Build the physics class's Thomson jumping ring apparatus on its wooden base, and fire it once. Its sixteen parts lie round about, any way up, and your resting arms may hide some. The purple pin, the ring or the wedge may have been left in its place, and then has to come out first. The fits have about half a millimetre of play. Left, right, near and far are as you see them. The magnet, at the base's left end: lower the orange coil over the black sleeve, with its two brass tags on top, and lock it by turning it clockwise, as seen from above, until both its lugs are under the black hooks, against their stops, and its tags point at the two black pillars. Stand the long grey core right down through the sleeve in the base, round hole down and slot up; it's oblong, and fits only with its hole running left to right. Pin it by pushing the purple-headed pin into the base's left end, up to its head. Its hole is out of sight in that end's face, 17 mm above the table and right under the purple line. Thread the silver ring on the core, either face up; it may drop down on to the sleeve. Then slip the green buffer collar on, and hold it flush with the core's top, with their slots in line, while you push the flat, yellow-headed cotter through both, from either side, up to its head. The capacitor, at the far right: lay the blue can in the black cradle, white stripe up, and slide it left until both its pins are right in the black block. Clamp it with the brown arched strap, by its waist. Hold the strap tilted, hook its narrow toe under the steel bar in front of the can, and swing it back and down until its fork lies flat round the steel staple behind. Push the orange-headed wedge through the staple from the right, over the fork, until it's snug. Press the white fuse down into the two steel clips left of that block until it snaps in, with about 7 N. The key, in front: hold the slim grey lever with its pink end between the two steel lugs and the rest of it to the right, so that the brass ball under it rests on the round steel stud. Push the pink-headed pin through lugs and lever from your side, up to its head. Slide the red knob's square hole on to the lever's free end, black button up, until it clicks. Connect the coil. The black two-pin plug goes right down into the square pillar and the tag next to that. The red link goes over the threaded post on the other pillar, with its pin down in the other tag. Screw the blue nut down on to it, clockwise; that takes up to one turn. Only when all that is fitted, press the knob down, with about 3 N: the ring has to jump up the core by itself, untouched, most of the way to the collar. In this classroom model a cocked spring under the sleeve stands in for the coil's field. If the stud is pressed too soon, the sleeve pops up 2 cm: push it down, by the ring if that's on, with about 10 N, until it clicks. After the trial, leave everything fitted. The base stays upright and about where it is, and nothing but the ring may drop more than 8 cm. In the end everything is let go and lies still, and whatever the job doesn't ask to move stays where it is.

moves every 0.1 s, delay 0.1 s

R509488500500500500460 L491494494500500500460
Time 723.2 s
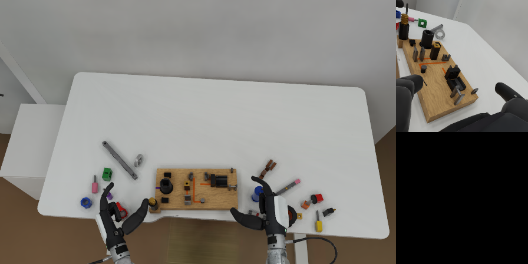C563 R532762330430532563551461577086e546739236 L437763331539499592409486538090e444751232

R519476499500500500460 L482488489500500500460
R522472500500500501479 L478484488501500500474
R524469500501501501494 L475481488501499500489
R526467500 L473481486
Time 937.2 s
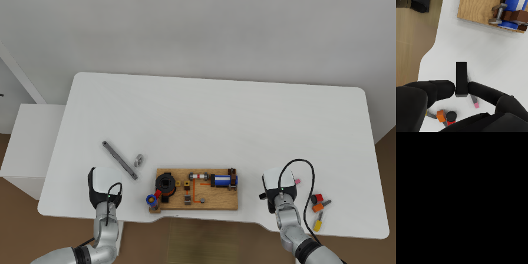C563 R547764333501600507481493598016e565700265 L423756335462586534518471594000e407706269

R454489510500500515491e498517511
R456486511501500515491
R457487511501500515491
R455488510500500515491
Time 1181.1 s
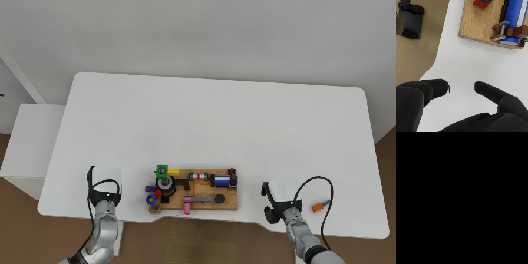C563 R551771328485598515479482596034e566697263 L423754336462586535518470594034e407722261

R541502499503495477500
R543503499503495476500
R544503499503495476500
R544505498503496476500
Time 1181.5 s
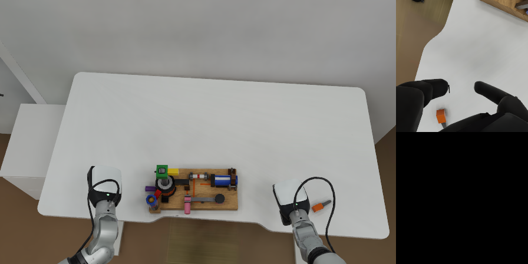C563 R563772327510598517467487593034e566696262 L423754336462586535518470594034e407722261

R544506498503496477500
R543507498503495477500
R544507498503495476500
R543509498503496477500
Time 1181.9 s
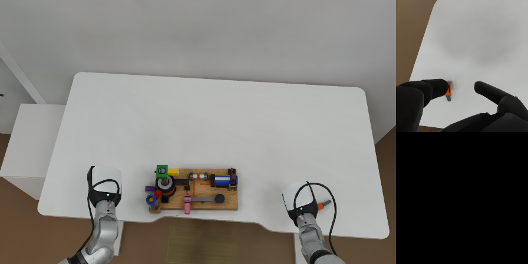C563 R577776326536591522457495590034e566700263 L423754336462586535518470594034e407722261

R539509497503496479500
R534507498503497483500e501516498
R528507498502499487500e500516498
R522505502502500491500
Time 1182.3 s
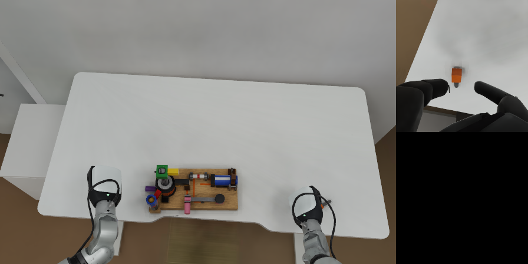C563 R585781324549584525452502588034e566705264 L423754336462586535518470594034e407722261

R519502506503500492500
R518503502502500493500
R515503499502500494500
R513503498501501496500
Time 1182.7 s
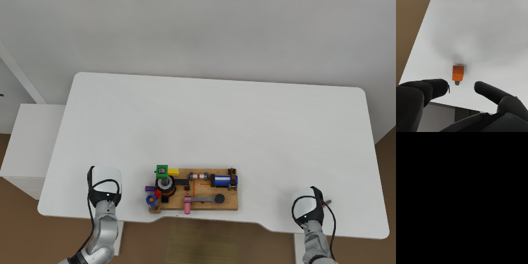C563 R588783326553580528451502587034e565709264 L423754336462586535518470594034e407722261

R512505498500501497500
R512506498
R511507498
R510504497
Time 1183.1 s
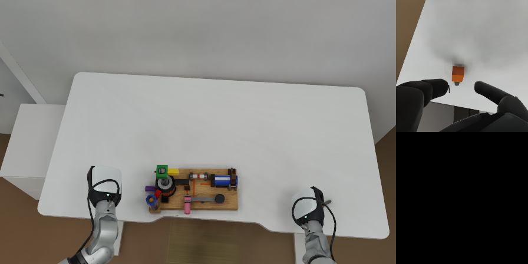C563 R589785327553580529451502587034e565711265 L423754336462586535518470594034e407722261

R509502496
R508501496
R508500496
R508500496
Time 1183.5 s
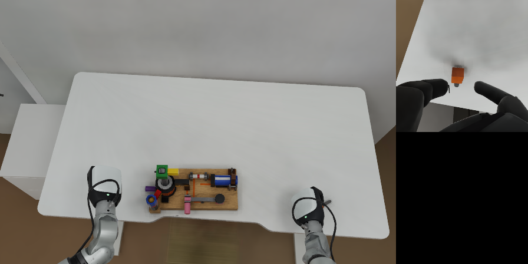C563 R589785327553580529450502587034e565712265 L423754336462586535518470594034e407722261

R507500496
R507499497
R505500498
R504499499
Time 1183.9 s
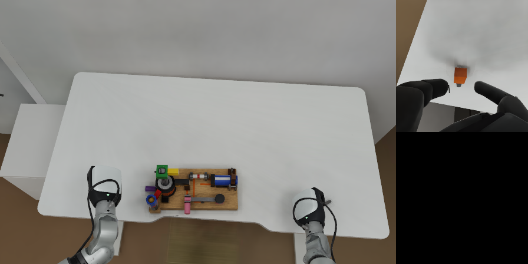C563 R591785326554579527451503587034e565712265 L423754336462586535518470594034e407722261

R502499499
hold
hold
hold
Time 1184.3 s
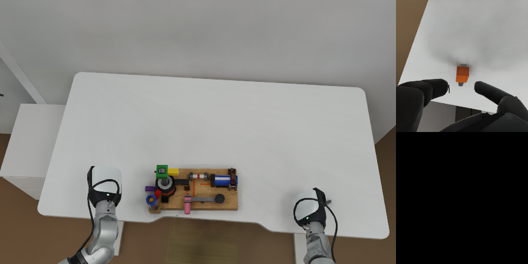C563 R591785326555579527452503587034e564713265 L423754336462586535518470594034e407722261

hold
R507510503
R513519505500501500500
R514516503
R516509502
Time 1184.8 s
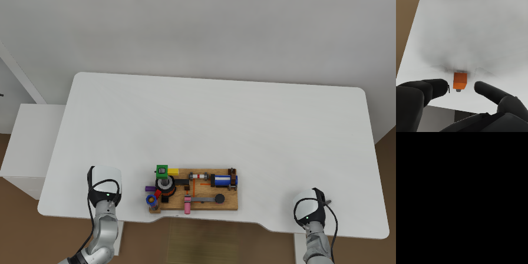C563 R593790327555579527452503588034e562718267 L423754336462586535518470594034e407722261

R513508503
R508507503500501500489
R507500502500501499489
R502498501
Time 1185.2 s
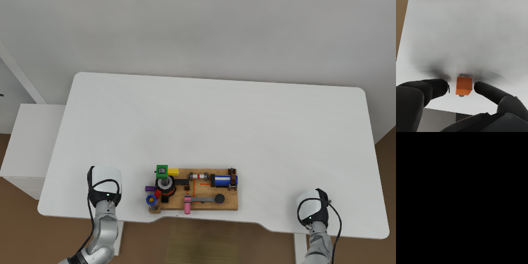C563 R596792327555579527452504588030e561722268 L423754336462586535518470594034e407722261

R499500502
hold
R502499502
R500501501
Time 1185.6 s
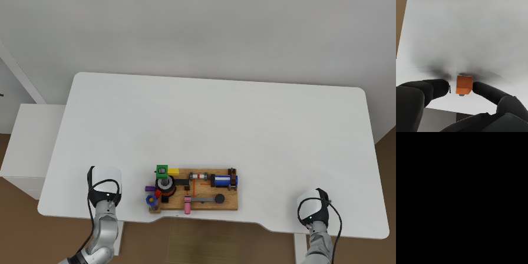C563 R596792328555579527452503588029e560722269 L423754336462586535518470594034e407722261

R500503500
R499502500
hold
hold
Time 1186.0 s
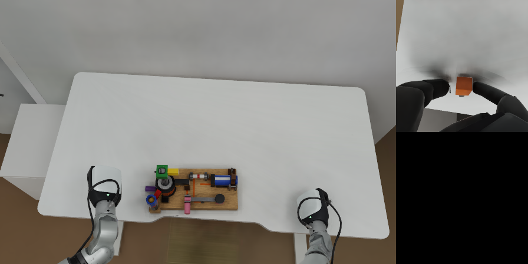C563 R596793328555579526453504588029e560722269 L423754336462586535518470594034e407722261

hold
R501500500501500500474
R501500500501500500474
R501500500500500500487
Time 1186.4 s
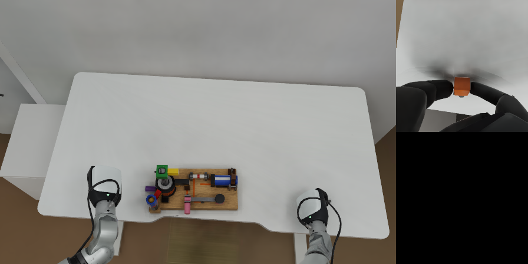C563 R596793328555579527453503588019e560722269 L423754336462586535518470594034e407722261

R500501499500500500487
R500501499500500500487
hold
hold
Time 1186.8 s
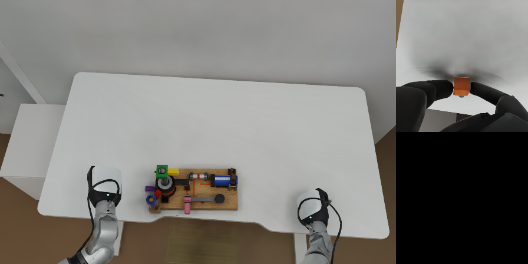C563 R596793328555579527453503588019e560722269 L423754336462586535518470594034e407722261

R500497500
R500494500
R499490500
R499487501
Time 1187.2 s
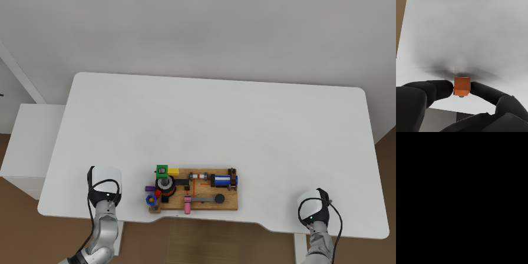C563 R596791327555579526453503588019e562719268 L423754336462586535518470594034e407722261

R498485502
R496484503
R496490503
R496495504
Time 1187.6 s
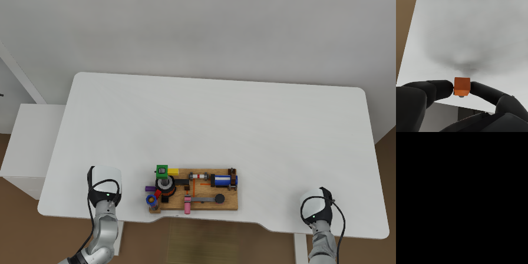C563 R596787327555579526453503588019e563716267 L423754336462586535518470594034e407722261

R497498504
R498498504
R498498503
R499497503
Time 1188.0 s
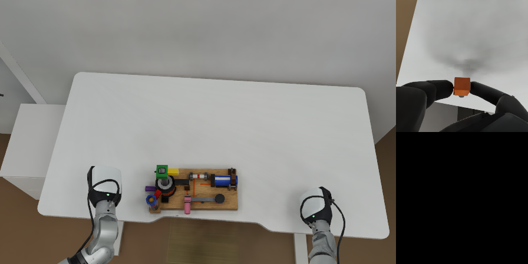C563 R596787327555579526453503588019e563715267 L423754336462586535518470594034e407722261

R499498503
R500498502
R501498502
hold
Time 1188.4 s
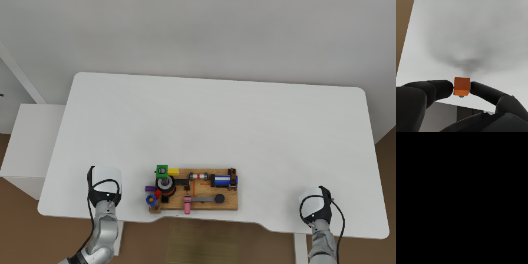C563 R596786328555579527453503588019e564715267 L423754336462586535518470594034e407722261

hold
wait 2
R493491503499504507490 L513496500499503493495
R486482506498508514490 L525492499499506486495
R477480507498510520490 L535488499500509480500
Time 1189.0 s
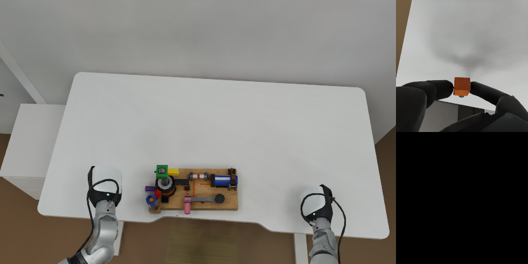C563 R596782329553582524457501590019e564711267 L426754336469589534518470594034e407722261

R471484507498510522490 L537485500501510479500
R469485506497511522490 L538486499500510479500
R468484506497511522490 L538485500500509479500
R467485506497511522490 L538485499501509479500
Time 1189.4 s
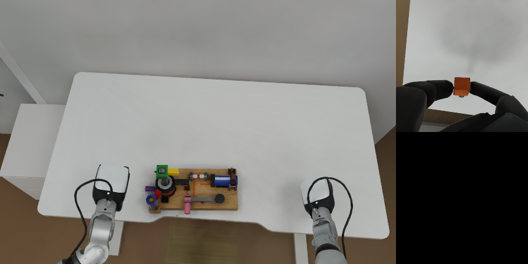C563 R587775331533593514472495596019e565702266 L440749335499593536519465591034e407722260

R467485505497510522490 L537486499500510479500
R467485505497510522490 L537485499501510480500e506518502
R468484505497510522490 L537485499500510480500e508520505
R468484506497509522490 L536486498500509480500
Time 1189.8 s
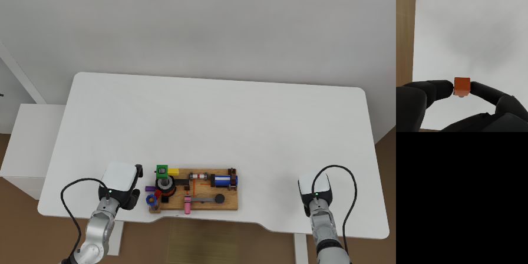C563 R578769332511599506487495599019e565698265 L452744335527590535519459589034e409728261

R468483506497509522490 L536487498499509480500
R468483506497509522490 L537487498500510479500
R468483505497509522490 L537486498500510479500
R467483505498508522490 L537486497500510479500
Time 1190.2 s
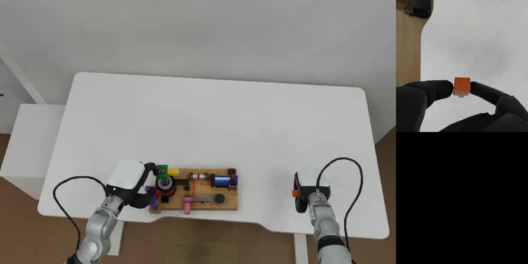C563 R571765332491600502499498600019e565696265 L463741335548582532518455588034e413733263

R468483505498508521490 L538486497500510479500
R468483505498508521490 L539486497500511479500
R469482505497508522490 L540487496500512480500
R470483505497507522490 L542488494499512480500
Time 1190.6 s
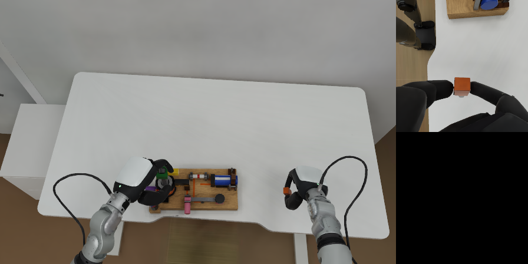C563 R562761333468595500512504599019e565695265 L474736336569567527514451586034e418739265

R471482505497507522490 L542487493499512479500
R472483505497508522490 L539489493499511482500
R472483504497508522490 L536492494500510485500
R473483505497507522490 L530497495500507491500
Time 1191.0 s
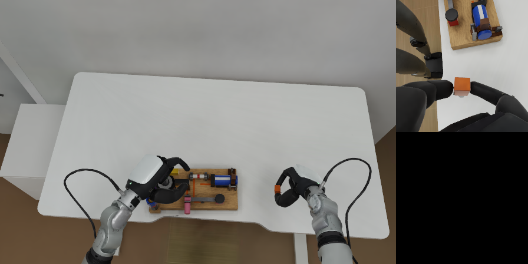C563 R554756333443582500521515597019e565694265 L486733336584550520511448585034e424744268

R473484504498507522490 L525501495500506495500
R481487505499504515490 L518501494500504498500
R481488504499503514490 L512499495500503499500
R482489503499503514490 L510497494500503498500
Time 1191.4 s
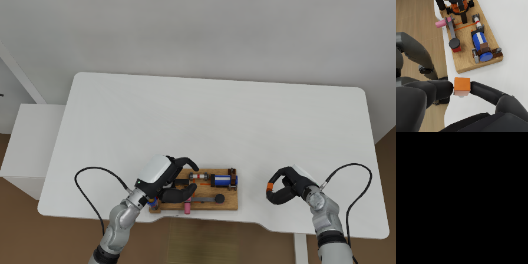C563 R548754333430571502525522594019e565695265 L490735336585549518511449585034e426745269

R482489503499504514490 L509495494501504498500
R486491503500502510490 L509495493501504498500
R487492503500502509490 L509496493501504498500
R486493502500501509490 L507497494500503499500
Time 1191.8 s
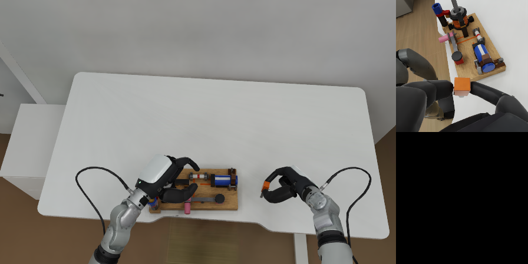C563 R546752334423564504527526593019e565695265 L490735336586548518511449585034e426745269

R485492502499502510490 L505497496
R485492502499501511490 L503497497
R485492502499502511490 L502500499
R489493503500501508490 L501500499
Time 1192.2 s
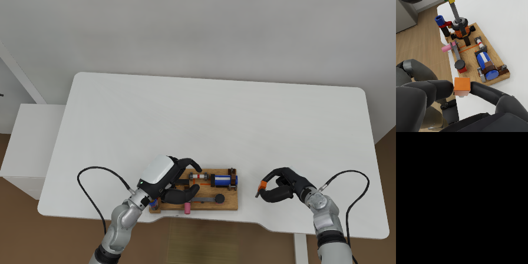C563 R543751333418556505527532591019e565695265 L492734335586548517513448585034e426745269

R492494502501500505490
R493495502502499503490
R493495502502499502490
R493494503502499502490
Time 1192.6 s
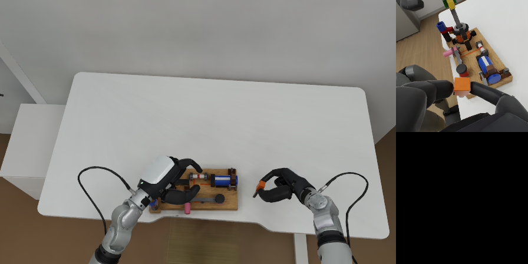C563 R542751333416554506527533590019e565696265 L492734334586548516513448585034e426745269

R494494503502499502490
R496496502
R497498501
R497499501
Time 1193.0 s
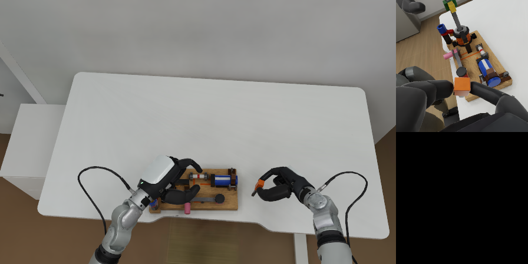C563 R541750334416553506526532591019e565695265 L492734334586548516513448585034e426745269

hold
hold
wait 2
R494497500498502507490
R488494499496504515490
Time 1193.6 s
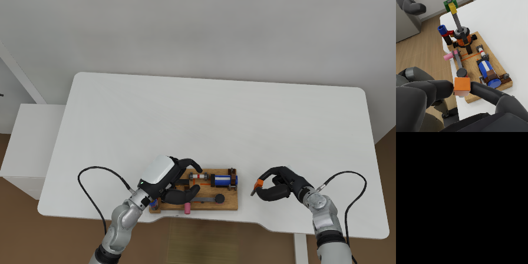C563 R540749334413549506526534591019e565696266 L492734334586548516513448585034e426745269

R484491499494506520490
R484490500494507521490
R483490500494507521490
R483491500494507521490
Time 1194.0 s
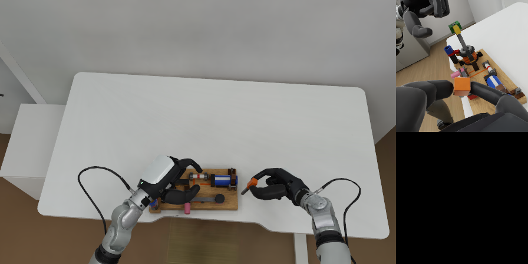C563 R534746334405527512524545586019e565698266 L492734334586548516513448585034e426745269

R483491500494506521490
R483491499494505522490
R484491499494505522490
R485491500494506522490
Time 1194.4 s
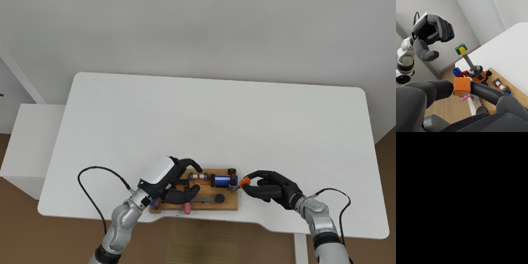C563 R528744334402504518517557581019e565701266 L492734334586548516513448585034e426745269

R485491501494506521490
R485492500494505522490
R485492500493505522490
R485492499493505522490
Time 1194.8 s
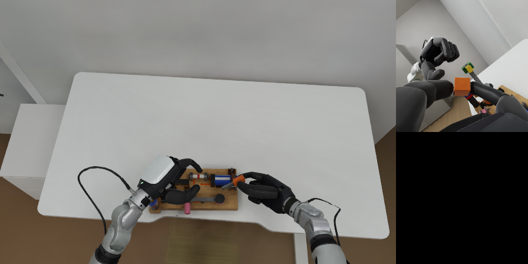C563 R524743335405484526509565576019e565704266 L492734334586548516513448585034e426745269

R486492499494505522490e500521494
R486493499494504522490e500524492
R486490501495504521490
R487487503496504521490
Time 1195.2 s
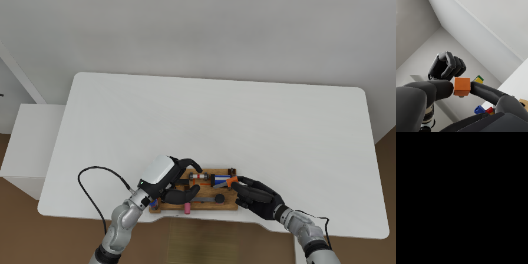C563 R520742335414462534497571570019e565712264 L492734334586548516513448585034e426745269

R487491500494504522490
R487491499494504522490
R487490500494503521490
R486490500495503522490
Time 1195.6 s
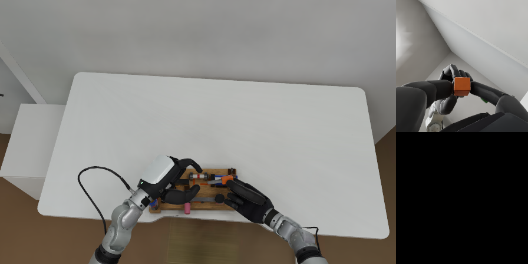C563 R515742335428446543483574565019e562722260 L492734334586548516513448585034e426745269

R487492499494503521490
R489495498494503519490
R491494497496501515490
R490495497497500513490
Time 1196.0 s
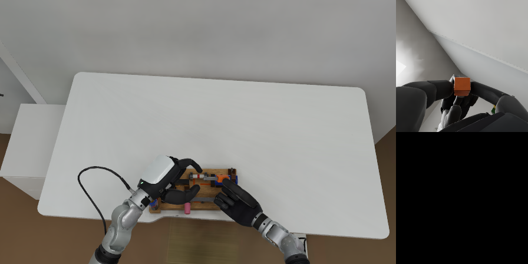C563 R512741335444435551470573561019e557732257 L492734334586548516513448585034e426745269

R489498496496501513490
R488500496495501514490
R490498495497500511490
R491495495499498507490
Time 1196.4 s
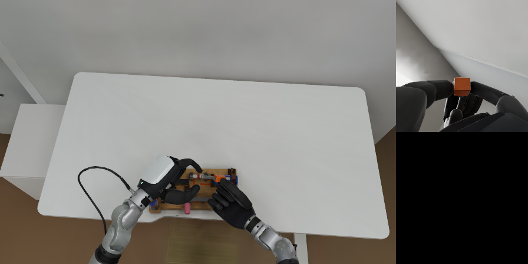C563 R510742336454431555463572559019e553737255 L492734334586548516513448585034e426745269

R493496495500498504490e494506497
R493496496500498504490e495505497
R493497495500498503490
R493498495500497502490
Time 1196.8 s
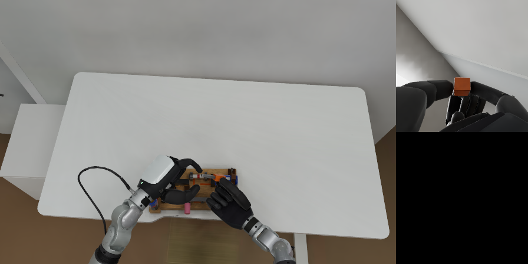C563 R510742336456430556462571559019e551738255 L492734334586548516513448585034e426745269

R493497495500497502490
R494497496
R497497498
hold
